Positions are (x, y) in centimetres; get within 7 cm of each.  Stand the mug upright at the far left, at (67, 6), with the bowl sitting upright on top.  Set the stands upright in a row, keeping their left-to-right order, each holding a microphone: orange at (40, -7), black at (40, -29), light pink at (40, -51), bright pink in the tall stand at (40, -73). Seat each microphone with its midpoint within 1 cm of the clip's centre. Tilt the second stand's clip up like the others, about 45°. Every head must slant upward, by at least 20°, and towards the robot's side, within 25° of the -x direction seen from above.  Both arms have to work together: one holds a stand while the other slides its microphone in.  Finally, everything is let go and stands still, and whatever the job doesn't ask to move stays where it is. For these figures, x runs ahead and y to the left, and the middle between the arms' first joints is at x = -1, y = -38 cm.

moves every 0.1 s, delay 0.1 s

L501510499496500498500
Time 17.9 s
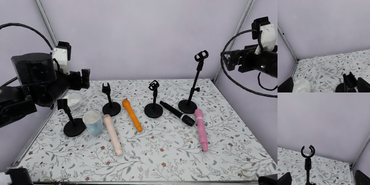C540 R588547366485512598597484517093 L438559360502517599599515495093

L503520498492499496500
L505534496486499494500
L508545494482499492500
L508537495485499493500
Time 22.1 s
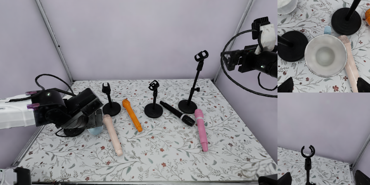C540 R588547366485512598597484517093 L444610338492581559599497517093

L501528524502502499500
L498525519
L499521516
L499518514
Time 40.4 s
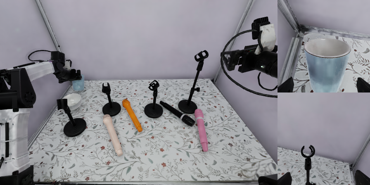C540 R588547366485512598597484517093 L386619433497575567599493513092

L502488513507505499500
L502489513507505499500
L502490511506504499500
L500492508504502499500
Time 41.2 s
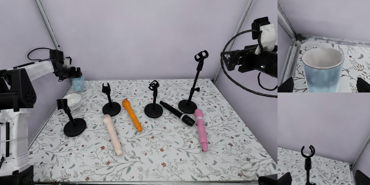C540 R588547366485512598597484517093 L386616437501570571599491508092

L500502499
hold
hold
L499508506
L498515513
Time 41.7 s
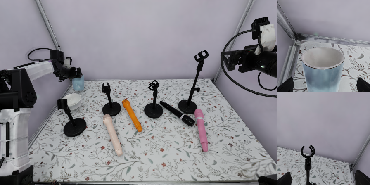C540 R588547366485512598597484517093 L386616437501570571599491508092

L498516512
L499520510
L500518508
L500511510
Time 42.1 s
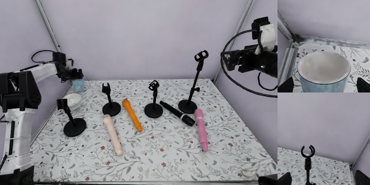C540 R588547366485512598597484517093 L386621441501570571599491508092

L500510508
L501510505
L501510504
L501509503
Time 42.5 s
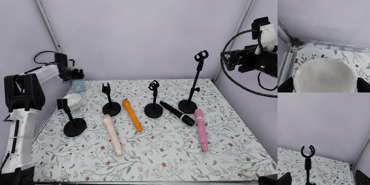C540 R588547366485512598597484517093 L385623445501569572599491508092

L502509503
L502509502
L502509503
L501508500
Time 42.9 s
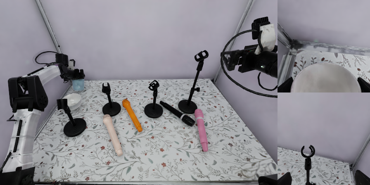C540 R588547366485512598597484517093 L385625447501569573599491508092

L502507498
L502506495497500500500
L502504496
L502504496
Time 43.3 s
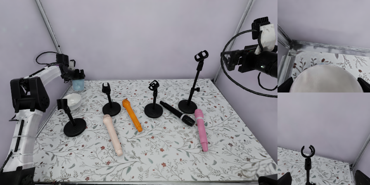C540 R588547366485512598597484517093 L385626448501569572599490508092

L503504496
L502504496
L501504496
L500503496
L500500497
L500497499
L499494500
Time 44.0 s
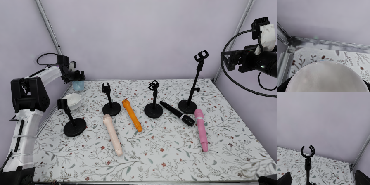C540 R588547366485512598597484517093 L385628447501571571599490508092

L500493501
L500493501
L500493501
L500493501501500500494
L500493501501500500494
L500493501501500500488
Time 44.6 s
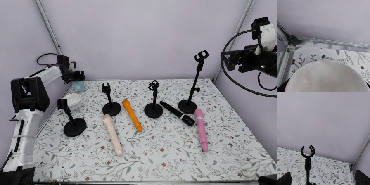C540 R588547366485512598597484517093 L385629447501571570599490508089

L500493502502500500488
L500492502502500500488
L500493502502500500488
L500493502502500500494
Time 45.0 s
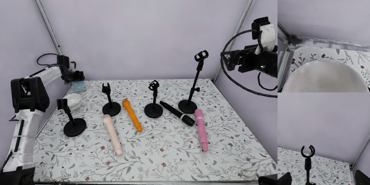C540 R588547366485512598597484517093 L385629446501572570599490509082

L500493502502500500494
L500488505506500501494
L500483507509501501504
L501477509515502502500
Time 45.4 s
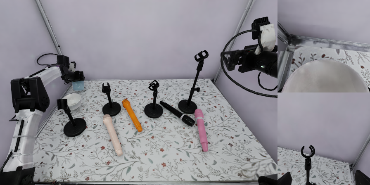C540 R588547366485512598597484517093 L385629446501571570599490508082

L501471510520503502500
L502465509526504503500
L503460508530506503500
L505459505533508503500
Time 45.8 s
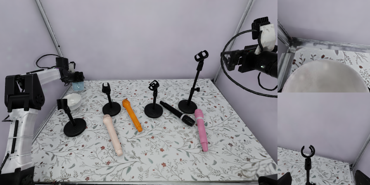C540 R588547366485512598597484517093 L386627444500563578599492506082

L507458503535509503500
L507460500536509502500
L506463497535509502500
L505467496533508502500
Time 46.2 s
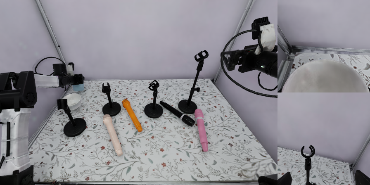C540 R588547366485512598597484517093 L387625442504547588600492500082

L504471495531508503500
L504475494527507503500
L503479493524507503500
L502480496519505503500
